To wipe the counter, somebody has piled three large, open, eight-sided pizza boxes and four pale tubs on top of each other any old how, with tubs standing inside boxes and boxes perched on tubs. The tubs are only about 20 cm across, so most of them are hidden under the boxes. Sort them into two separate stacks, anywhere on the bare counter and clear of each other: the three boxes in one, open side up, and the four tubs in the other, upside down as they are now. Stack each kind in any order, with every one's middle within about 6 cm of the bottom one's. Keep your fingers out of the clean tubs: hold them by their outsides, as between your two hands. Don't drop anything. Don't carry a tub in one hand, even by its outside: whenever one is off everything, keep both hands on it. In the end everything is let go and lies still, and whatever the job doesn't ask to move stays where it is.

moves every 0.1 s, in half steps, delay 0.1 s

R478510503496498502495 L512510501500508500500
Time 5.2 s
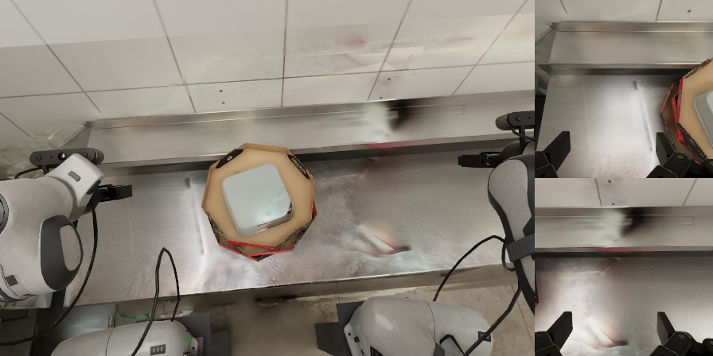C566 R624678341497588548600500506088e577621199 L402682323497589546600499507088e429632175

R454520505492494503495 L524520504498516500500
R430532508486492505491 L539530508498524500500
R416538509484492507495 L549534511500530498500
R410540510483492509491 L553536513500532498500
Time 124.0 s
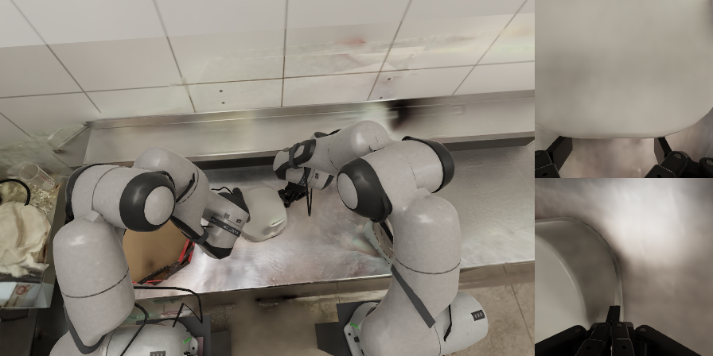C566 R514798355470591472590536525000e557641312 L464803340519598509534502406085e429643304

R421496455 L603472519499506486500
R421476453 L603452517499506482500
R421456453496502504500 L603432517499506480500e539444445
R423426453494502504500 L603400517499506480500e539418419
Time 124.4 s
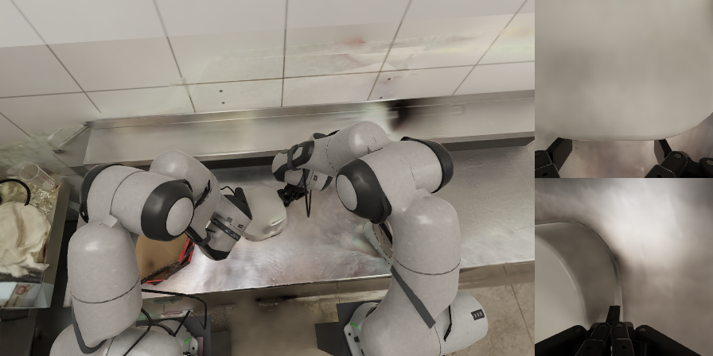C566 R514798356471592475591535524000e556640311 L464803340516598509534503406085e438640301

R423430451494502504500 L603404515499506480500
R424410447494500504500 L603382509499506480500
R426430443492500505500 L605400505499506480500
R426448441490498503500 L604416503499506482500
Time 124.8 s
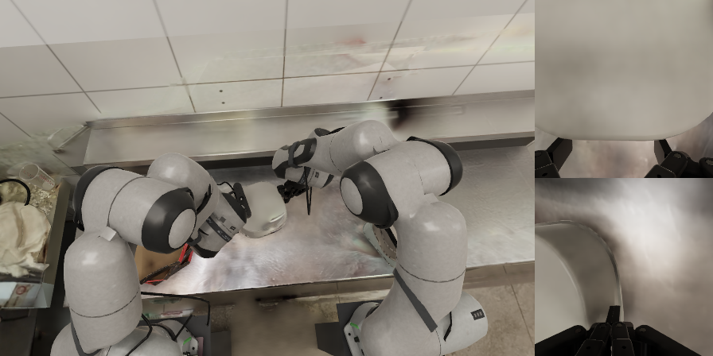C566 R514791358471593477591535524000e557635308 L464796342516598509534503406085e440634295

R428468440490498503500 L604436503499506482500
R426480441490498503500 L605450505497506482500
R426486443490500503500 L605456507497506482500
R426486447490500503500 L605458509497506482500
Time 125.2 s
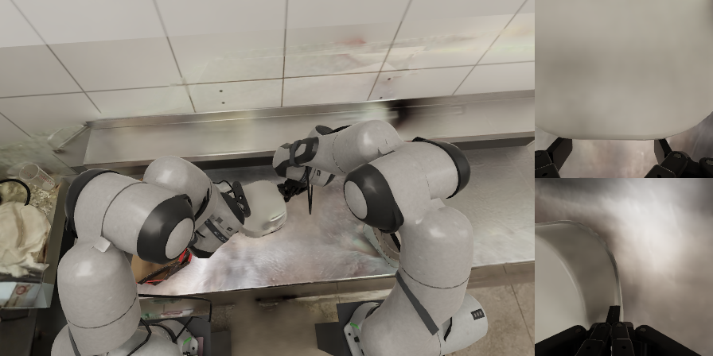C566 R514787357471593476591535524000e557632305 L464792341517598510534503406085e440630291

R425486449492500505500 L603456511499506482500
R425484449492500505500 L603456513499506482500
R425484451492500505500 L603456513499506484500
R431444450492500505500 L605416513499506484500
R437404450492500505500 L605374511499506484500
R435408448492500505500 L607378509499506482500
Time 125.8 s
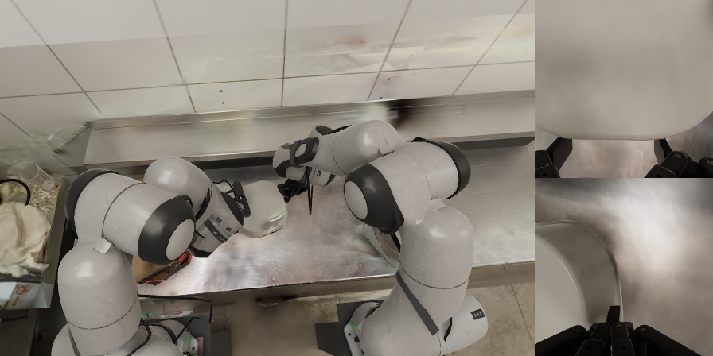C566 R514786357471593476591535524000e558631305 L464791341517598509533503406085e441629290

R434424444492498505500 L604392503499504482500
R448410437490498505500 L614376495499506484500
R446434437490498503500 L610398495497506484500
R460408438490500503500 L622370496497506486500
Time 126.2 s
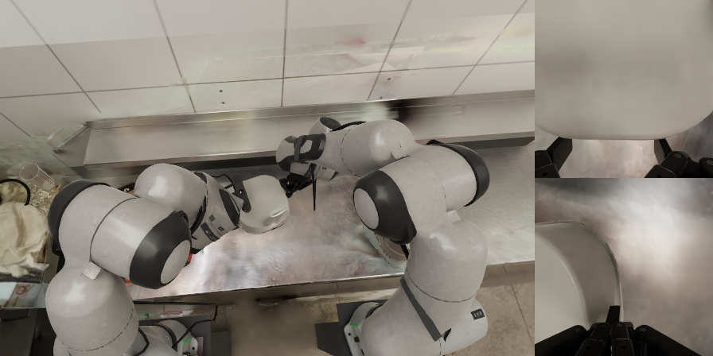C566 R516776357471593477591535524000e560625299 L466781342518598509533503406085e441622281

R454424439490500505500 L614388497499506486500
R444440441492500505500 L606406497499504486500
R458436439492500505500 L616400493499504488500
R472426436492500505500 L626390492497506488500
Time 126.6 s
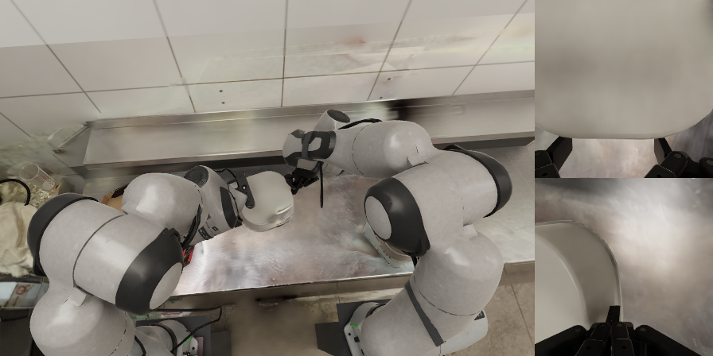C566 R520767357471593477591534523000e563620293 L470772342520598509532502405085e440616273

R468436438490500505500 L622400494497506488500
R476430439492500506500 L630396494499504488500
R458448441492500506500 L612414495499504490500
R468446440492498506500 L620412492499504492500
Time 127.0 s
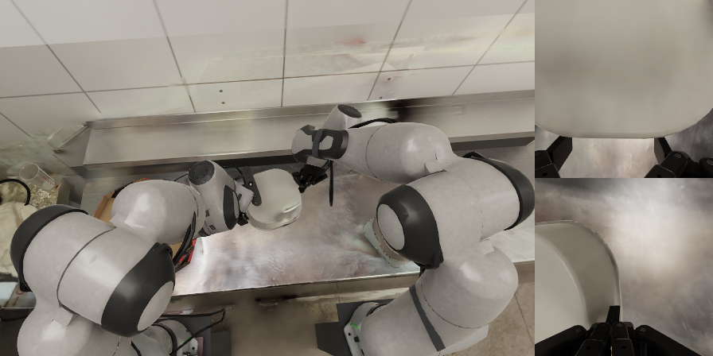C566 R526760355471593476591534522000e566616287 L476765341521597508531501405085e439613267

R480446437492498506500 L630410492499504492500
R470454442492498506500 L620418492499502492500
R480450443495498508500 L630414494501504492500
R488450443495498508500 L638414495501504492500
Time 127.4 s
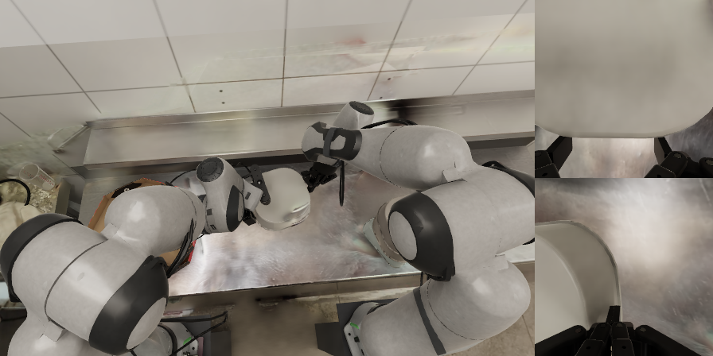C566 R532755354472593476592533521000e568613283 L482760340521597507530500405085e438612263

R475460448495498508500 L624424498502504494500
R485458447495498508500 L634422497502504494500
R491458446495498508500 L640424497502504494500
R477466449495496508500 L626432498502502494500
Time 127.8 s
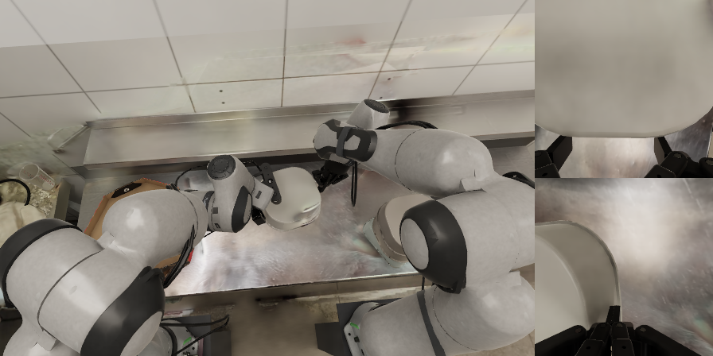C566 R540751352472593476592533520000e571611278 L490755338522597507529500404085e438611260

R485464449497498510500 L636432497504502494500
R491466448497498510500 L642432495504502494500
R477472449495496510500 L628438498504502494500
R485470449495496510500 L638436495504502494500
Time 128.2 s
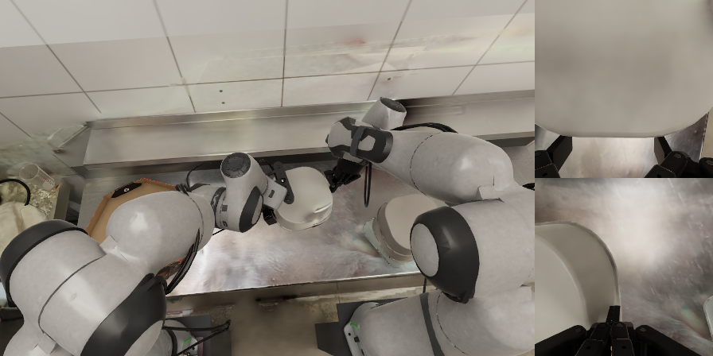C566 R550747350472593476593533519000e574609273 L499751337522597506528500404085e439610259

R493472448495496510500 L646438495504502494500
R477476451497496510500 L630444498504502494500
R485476451497498510500 L640446497504502494500
R491476450497498510500 L646452497504502494500
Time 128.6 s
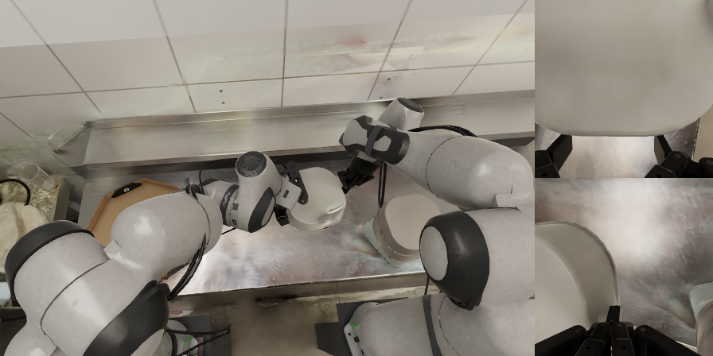C566 R558745348472593476593533518000e576608270 L507748335522597506528499404085e440610258

R503476450495498510500 L660454496504504494500
R485478455495498510500 L642460499504502494500
R487480455495498512500 L644464499504502496500
R487482455497498512500 L648466499504502496500
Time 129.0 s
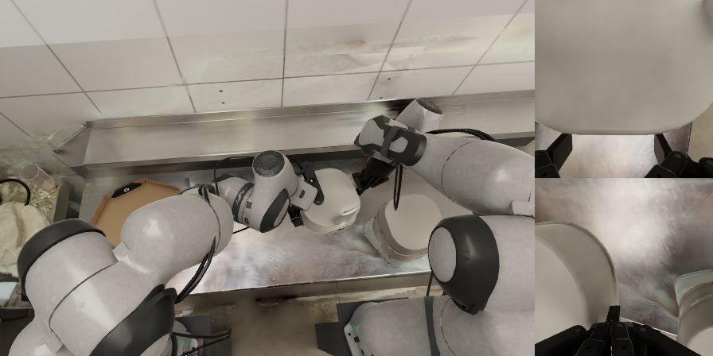C566 R569744346472593476593532517000e578607267 L518745334523597505527499404085e443611258

R493480454497498512500 L654472496506504496500
R495478454497498512500 L658478496506504494500
R499478454497498512500 L662480494506502494500
R501480456497498512500 L666478493506502494500
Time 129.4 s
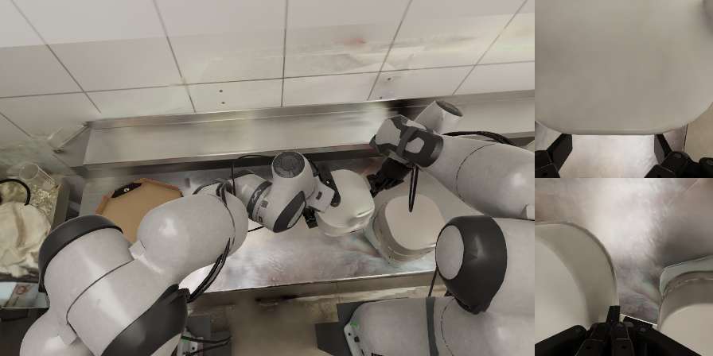C566 R579743344472593477593532517000e580607265 L528744332523597505526499403085e447613260

R477484461497498512500 L642476497506502496500
R479486461495498514500 L644472497506502494500
R482486463495498514500 L648470497506502494500
R494486462495498514500 L662468496506504494500
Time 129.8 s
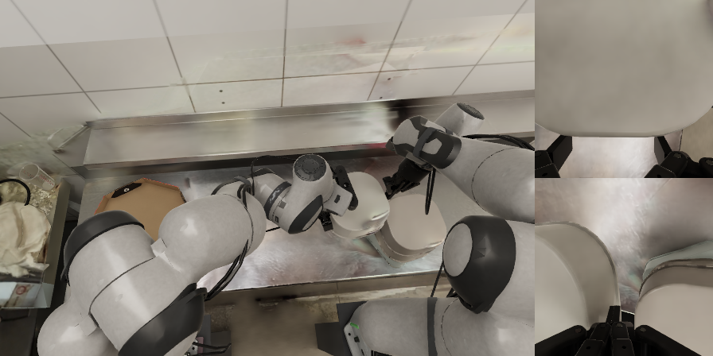C566 R591741341473594478594531515000e582607263 L540745330522597504525498403085e453616262

R476488467495498514500 L644468499506502494500
R480488469495498514500 L648470499505502492500
R482490471495498514500 L652472498507502492500
R494492470495498514500 L664470498507502492500
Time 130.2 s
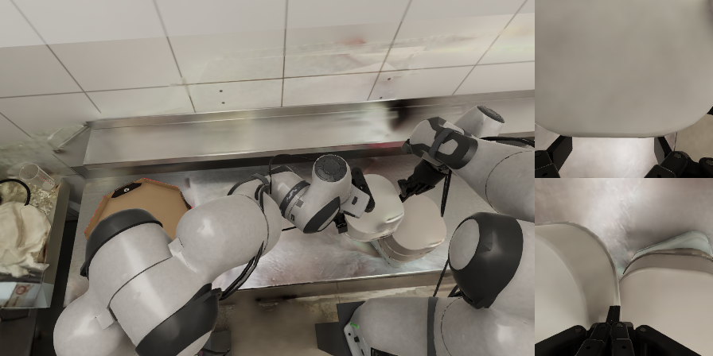C566 R602741338473594478594531514000e583607263 L550744328521598503523498403085e457619263

R474494474495498516500 L646470499507502492500e551542521
R478498475495498516500 L650472498507502492500e556546523
R483502477495496516500 L654474498507502490500
R492506476493498516500 L666474497507502490500
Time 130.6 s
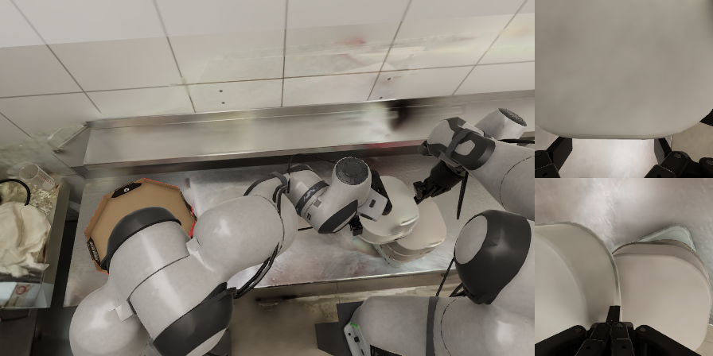C566 R612739336473594479594530514000e585607262 L561744326521598503522498403085e462622265

R475506480493498516500 L646474499507502490500
R479508481493498516500 L650474498507502490500
R483510481493498516500 L656478496507502490500
R493512480493498516500 L666480495507502490500
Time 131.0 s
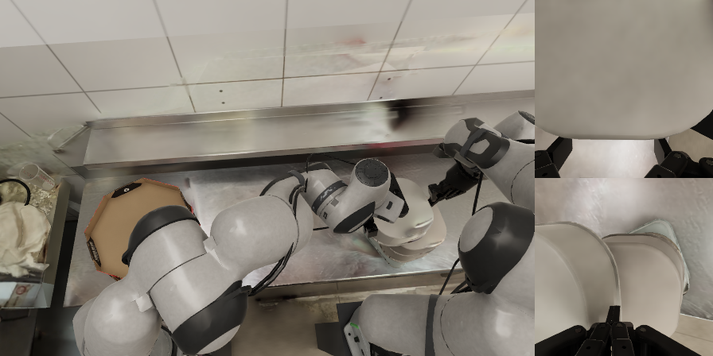C566 R622739334473594480595530513000e587607264 L571744325520598502521498402085e468627267

R475512484493498518500 L648478497507500488500
R477518483493498518500 L652486496509500487500
R477522485493498518500 L652490496509502487500
R463520488493496518500 L636486499509502487500
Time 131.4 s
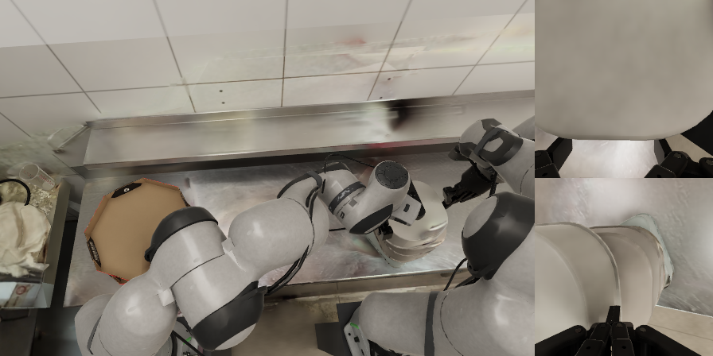C566 R633740332474594480595529512000e589609267 L581746323520598501521497402085e473632268

R457530489493498518500 L632496500509502487500
R449536491493498518500 L622502500509502487500
R443542492493498518500 L618506500509500487500
R435538494495498520500 L608498503509500487500
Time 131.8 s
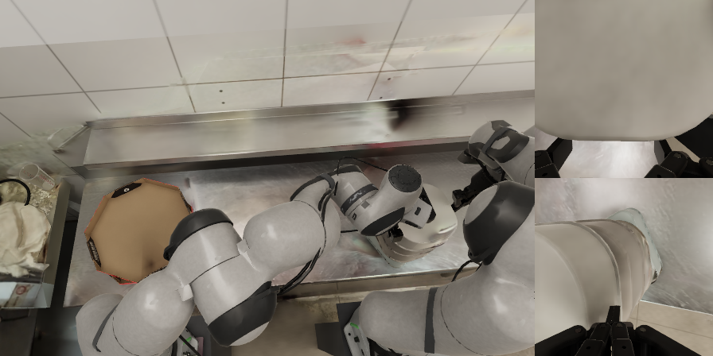C566 R639742330474594479595529512000e591610271 L588749322520598501520497402085e478638269

R426540497497498520500 L599494506511500487500
R416540499499498520500 L591490510511500487500
R412540502499498520500 L585486513511500487500
R408540502499498520500 L581488511511500485500
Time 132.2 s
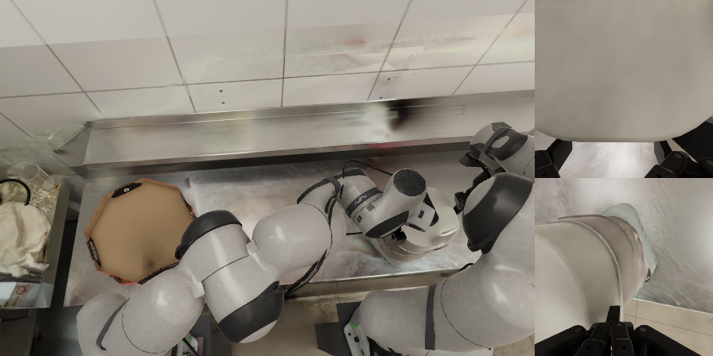C566 R643746330474594477595529512000e593612275 L592753321519598500520496402085e481642270

R406540500499500520500 L579494511511500485500
R404540500499500520500 L579500509511500485500
R402538498499500520500 L579506509511502485500
R400534498499500520500 L577506509511502485500
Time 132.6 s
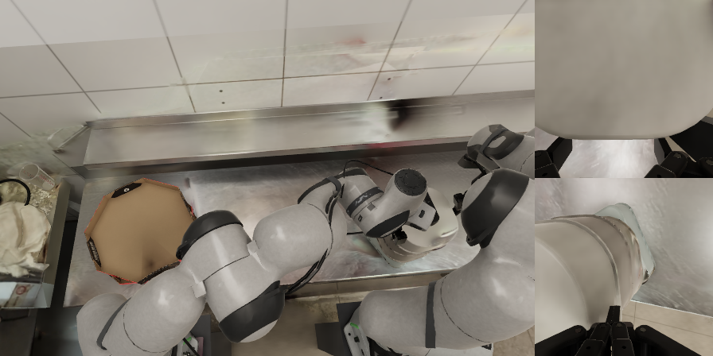C566 R644749330475594477595529512000e594613277 L592754321519598500520496402085e481643270

R400528498499500520500 L577504509511502485500
R400526498499500520500 L577504509511502485500
R400526498499500520500 L577504509511502485500
R400526498499500520500 L577504509511502485500
R400526498499500520500 L577504509511502485500
R400526498499500520500 L577504509511502485500
R400526498499500520500 L577504509511502485500
R400526498499500520500 L577504509511502485500
R424522501499500520500 L556502504511502485500
R450516501499500520500 L534500502511502485500
R478508503499500520500 L510498497511502485500
R502502504499500520500 L484496493511502487500
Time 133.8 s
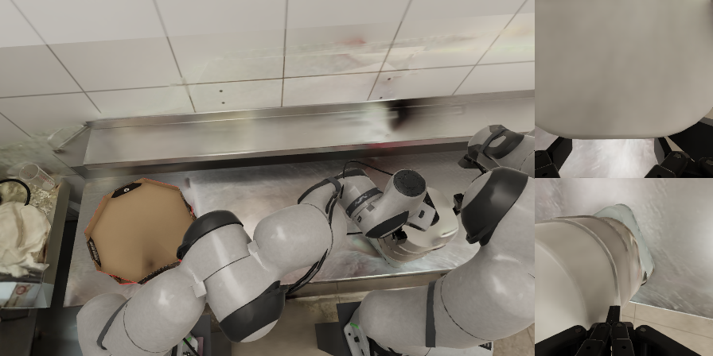C566 R644749330474594477595529512000e594613278 L593754322521598501520497402085e481643270

R512472505499500518500 L469464490507500492500
R523442511501500512500 L455430489
R521402517503500508536 L453386491
R515374519504498504536 L455354491
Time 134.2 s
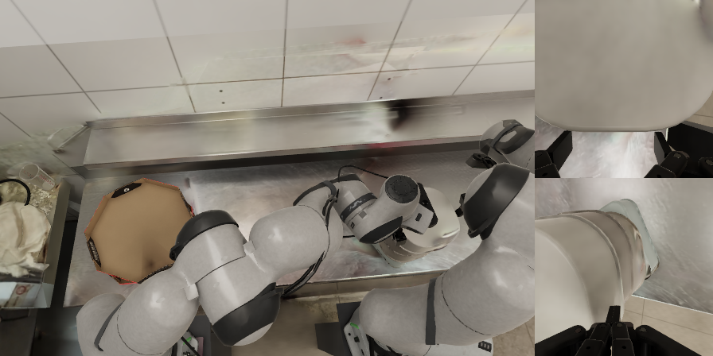C566 R647745329467591475593536510002e596614279 L593750322527596505520499402085e479638268

R505356514506498502540 L457346489500502506500
R499348508506498500540 L459350487499502508500
R494390506506500500540 L461400486499500508500
R494434504504502500540 L465450490499500508500
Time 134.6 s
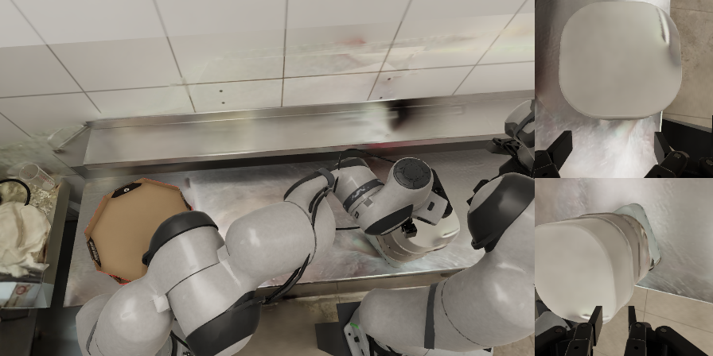C566 R649726330466591475592538512035e594611273 L592727321529596506519500402085e472630265

R494476504502502500540 L471490492499500508500
R494498504500502500540 L474510494497498510500
R494506506500500498532 L474514496497498510500
R496506506500500498523 L476510498499498508500
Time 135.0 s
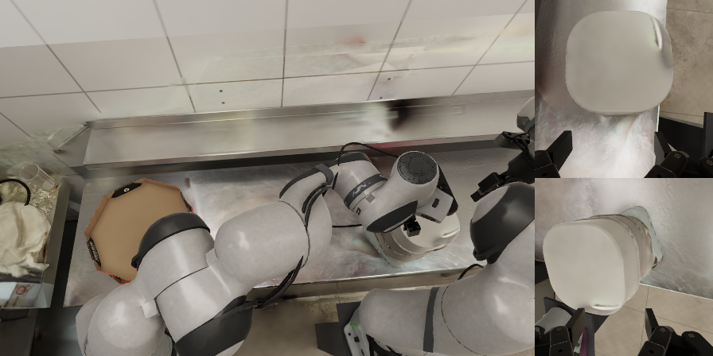C566 R648720330466591477592538512066e593610269 L591722321529596506519500402085e470627263

R496506506500500498514 L482506499500498506500
R498506506500500498505 L486504501
R500504504 L490500501
R502504502 L492496503
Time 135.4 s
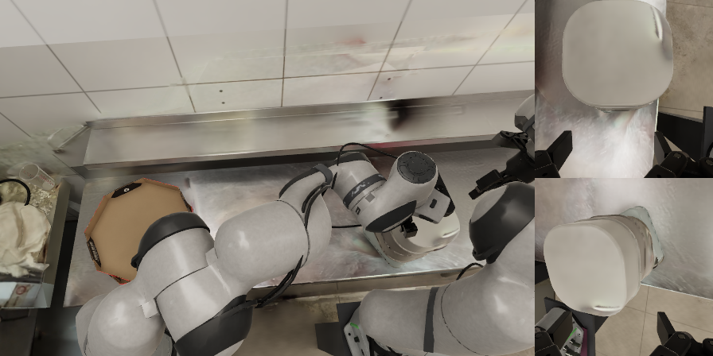C566 R647720331466591476592538512088e593610269 L589724320526596504519499402085e470627263

R504502502 L494496502
R504502502 L494494502
R504502502 L496496500
L498498500
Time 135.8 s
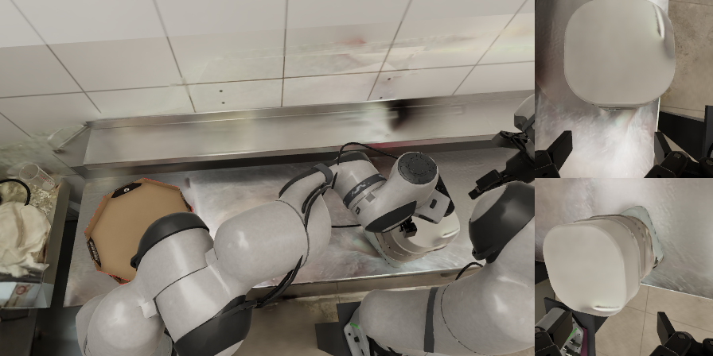C566 R648720331466591476592537512088e593610270 L588723320525597505520500402085e469627263

hold
hold
hold
hold
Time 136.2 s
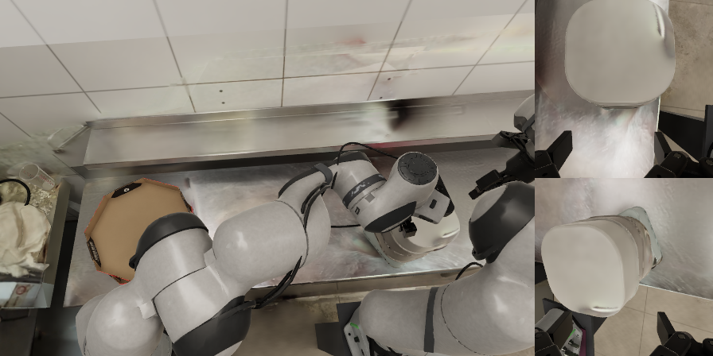C566 R648721331467591476592537512088e593610270 L588723320525597505520500402085e469626263

hold
hold
hold
hold
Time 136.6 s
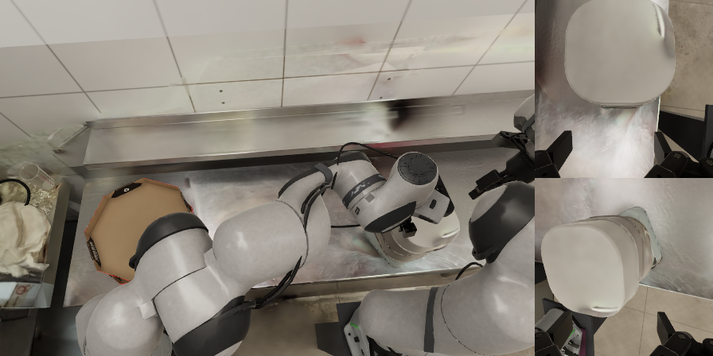C566 R648721331467591476592537512088e593610270 L588723320525597505520500402085e469626263

hold
hold
hold
hold
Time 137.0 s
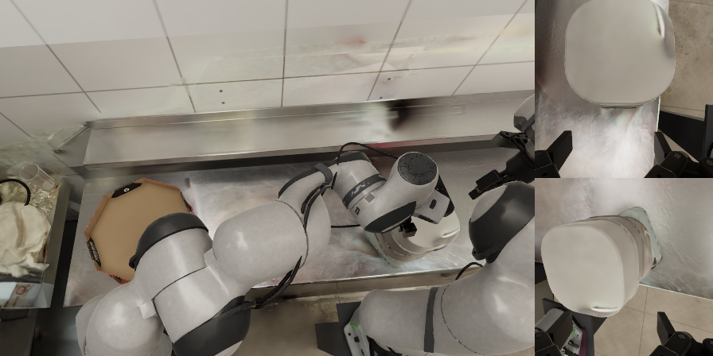C566 R648721331467591476592537512088e593610270 L588723320525597505520500402085e469626263

hold
hold
hold
hold
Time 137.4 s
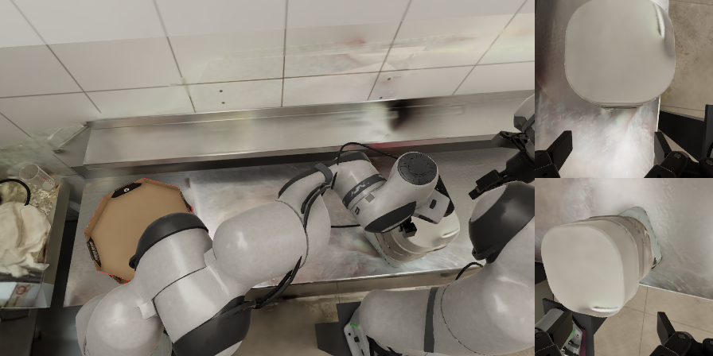C566 R648721331467591476592537512088e593610270 L588723320525597505520500402085e469626263

done
